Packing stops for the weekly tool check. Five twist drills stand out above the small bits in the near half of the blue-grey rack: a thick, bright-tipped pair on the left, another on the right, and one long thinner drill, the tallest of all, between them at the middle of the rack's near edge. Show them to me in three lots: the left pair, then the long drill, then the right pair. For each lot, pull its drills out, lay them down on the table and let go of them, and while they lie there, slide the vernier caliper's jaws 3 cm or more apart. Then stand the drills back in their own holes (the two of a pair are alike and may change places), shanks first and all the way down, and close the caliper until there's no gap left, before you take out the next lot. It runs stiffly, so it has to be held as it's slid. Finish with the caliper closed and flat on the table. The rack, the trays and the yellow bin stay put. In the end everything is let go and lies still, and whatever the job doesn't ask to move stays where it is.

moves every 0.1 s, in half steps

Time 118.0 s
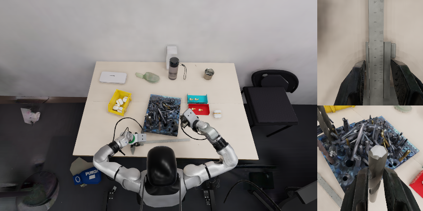C564 R530718338444560557569494573016e578693276 L465768312537593502506500400029e426705277

R591540465460490449490
R593550469458492447490
R592554473458492445490
R590562475460492443490
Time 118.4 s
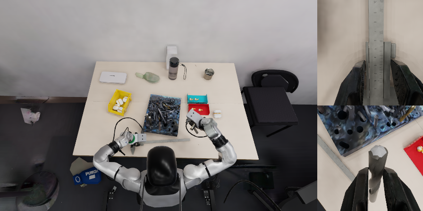C564 R544725333464586536560492580016e576691279 L465768312537593502506500400029e426705277

R588566476460492443490
R582576476460492443490
R576582477460490443490
R568590477460488443490
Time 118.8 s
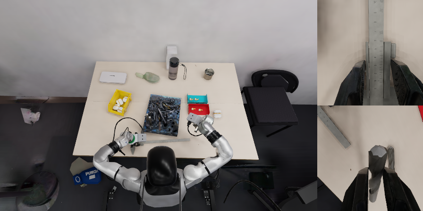C564 R556739329493599512551493586016e573692285 L465768312537593502506500400029e426705277

R566592481460488443490
R563592483462488445490
R563592483464490445490
R551578486475494458490
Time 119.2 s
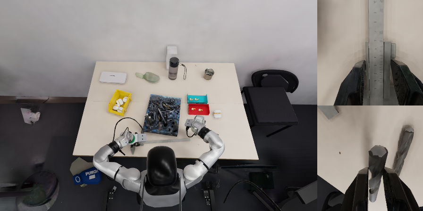C564 R564755326523597490540500591016e567697293 L465768312537593502506500400029e426705277

R539562491484498473490
R526544498495502486490
R516536501498502494490
R512526501
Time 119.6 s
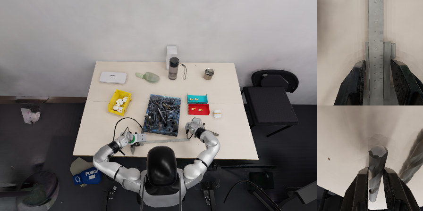C564 R567764325532594485539501592016e564703296 L465768312537593502506500400029e426705277

R506520502
R502514500
R502512498
R502506498
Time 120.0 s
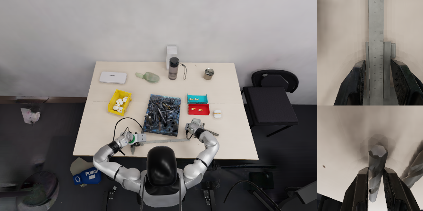C564 R567767325532594486539501592016e563705296 L465768312537593502506500400029e426705277

R502502498
hold
hold
hold
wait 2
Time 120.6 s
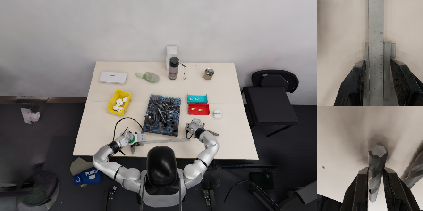C564 R568767325532594486540501592016e563705296 L465768312537593502506500400029e426705277

hold
R502500500500500498514
R502500500500500498509
R502500500500500498506
hold
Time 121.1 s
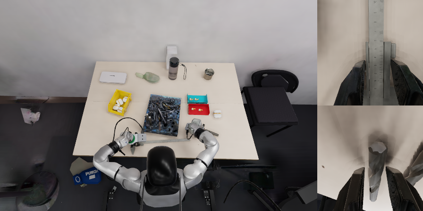C564 R568767325532593485540501592024e563705296 L465768312537593502506500400029e426705277

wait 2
R500488500
R500476500
R492462497500496506510
R486456493499492512510
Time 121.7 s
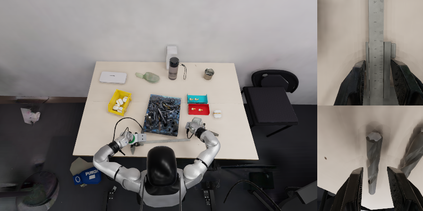C564 R568762325531594487540500592030e565702295 L465768312537593502506500400029e426705277

R469468488502484526506
R449482482505474540500
R433492483508468553500
R425496484510466555500
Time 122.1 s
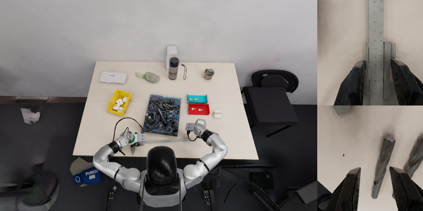C564 R562758322511599492529504596033e571698289 L465768312537593502506500400029e426705277

R421500486510464557500
R421500486512464557500
R429504487510466555500
R433504489510470551500
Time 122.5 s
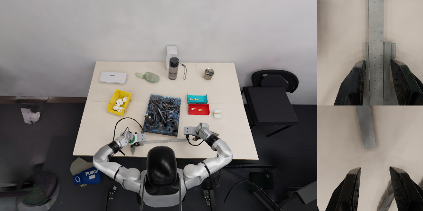C564 R551760319481598496509506599033e576698282 L465768312537593502506500400029e426705277

R442504492509476543500
R456502495509482535500
R468500496506486525500
R478498496505490518500
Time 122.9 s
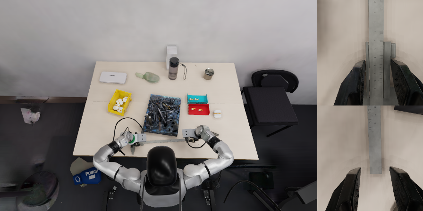C564 R544761318464593497497502600033e577699280 L465768312537593502506500400029e426705277

R486498499503496512500
R492498497502498506500
R498496500
hold
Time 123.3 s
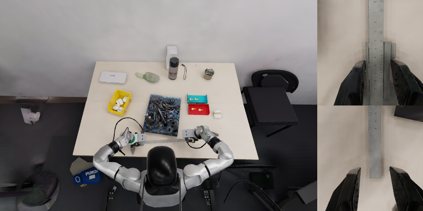C564 R543761317461592497495501600033e577699280 L465768312537593502506500400029e426705277

hold
hold
hold
hold
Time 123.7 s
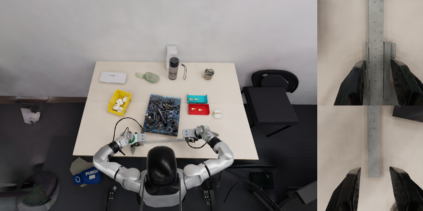C564 R543761318461592498495500600033e577699280 L465768312537593502506500400029e426705277

hold
R494508500
R492514499
R492524501
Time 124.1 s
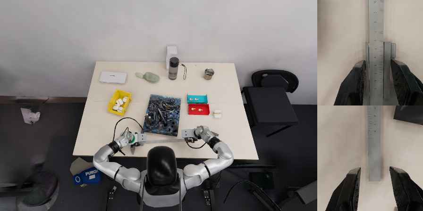C564 R542762318460592497495501600033e577700280 L465768312537593502506500400029e426705277

R494530502500498500500
R500532500
R504528500
R504520500
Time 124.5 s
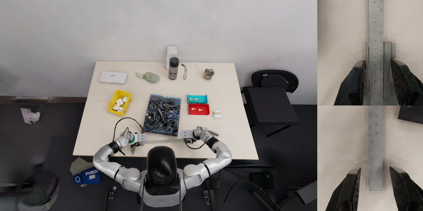C564 R541766317459591497495501600033e576702281 L465768312537593502506500400029e426705277

R502516500
R504510500500500498467
R504508500500500498467
R504508498498498498480
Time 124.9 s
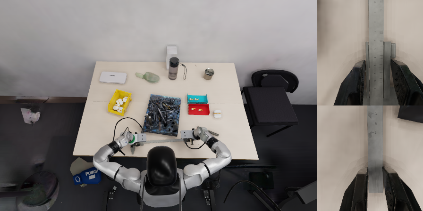C564 R541767318459591497495501600017e576703282 L465768312537593502506500400029e426705277

R504508498498500496484
R504508498498500496484
R504508498500500496484
R502502498
R502496498
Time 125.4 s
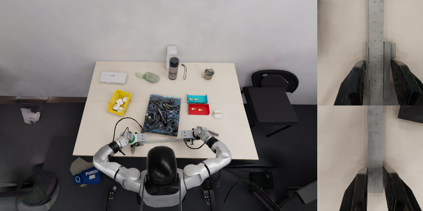C564 R541767318459591497494501600017e576703282 L465768312537593502506500400029e426705277

R504498498 L504500500
R504498500 L508498501
R504498502 L520498501
L530498502
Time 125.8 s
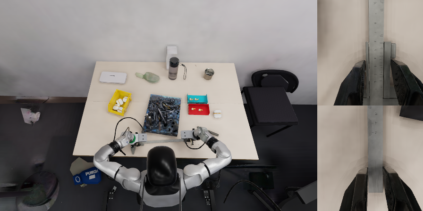C564 R541767317460591497495501600017e576703282 L467768312536593502506500400029e427705278

L538498503
L534498502
L530498502
L520496501
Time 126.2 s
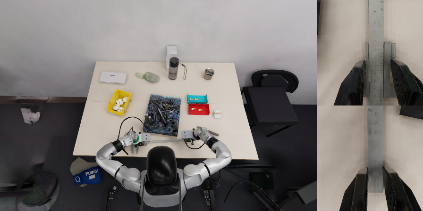C564 R542767317460592497495501600017e576703282 L472768312536593502506500400029e429706281

L518496501
L520496501
L522498502
L522498502
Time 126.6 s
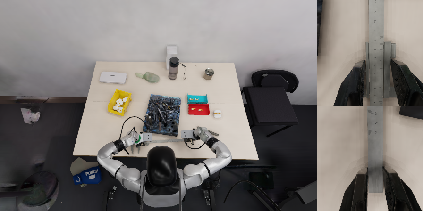C564 R542767318461592497495501600017e576703282 L474768312536593502506500400029e430707282

L520496503
L514496503
L508496501
L506498500
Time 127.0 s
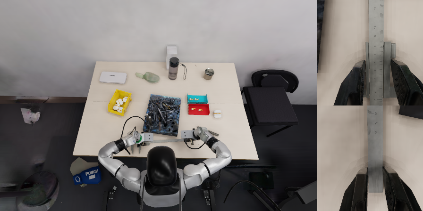C564 R542767318461592497495501600017e576703282 L475768312536593502506500400029e430707283

L506498500
L506498500
L504498500
hold
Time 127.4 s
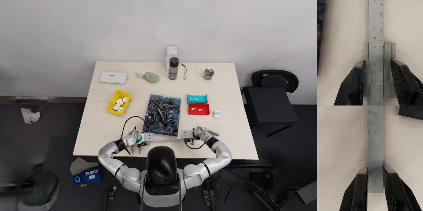C564 R542767318461592497495501600017e576703282 L476768312536593502506500400029e430707283

hold
R500500498498500500514
R500500498498500500509
R500500498498500500506
hold
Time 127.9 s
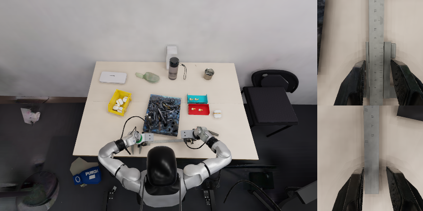C564 R542767318460592497495500600025e576702282 L476767312537593502506500400029e430707283

hold
hold
R502490498
R502478500
R506462502500504496509
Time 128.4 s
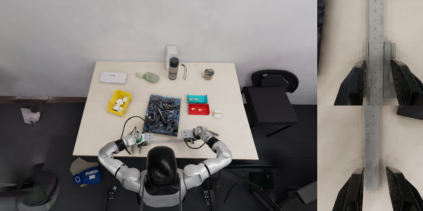C564 R542764318462592497495501600027e576701282 L476767312537593502506500400029e430707283

R508452503499506492509
R528462506494516475506
R545474509491524463500
R561488513490530451500
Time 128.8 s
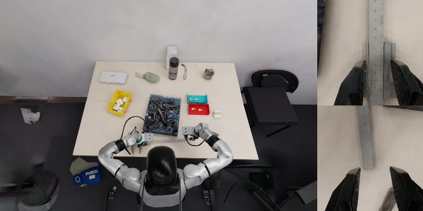C564 R547757320475597498505503600034e575698282 L476767312537593502506500400029e430707283

R569496511490532447500
R573502511490532445500
R575506514490534445500
R573510513492532447500
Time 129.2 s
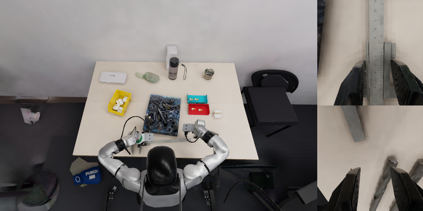C564 R557758323504600493522506597034e571698288 L476767312537593502506500400029e430707283

R571510513494530451500
R563508511495526458500
R553506510495522464500
R539502509498516474500
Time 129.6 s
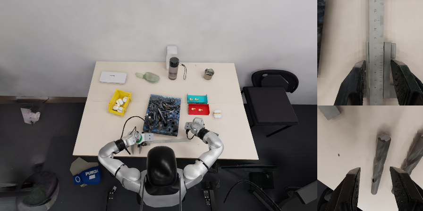C564 R564759324524596488535503593034e567699293 L476767312537593502506500400029e430707283

R532500506499512480500
R522498506501506488500
R514498505501502492500
R510496505
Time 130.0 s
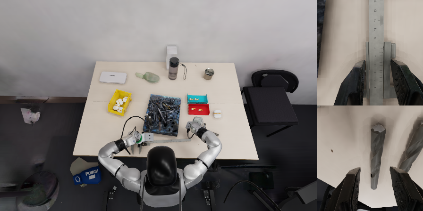C564 R568760324530594485540502591034e565700295 L476767312537593502506500400029e430707283

R506496504
R506496504
R506496504
R504498504
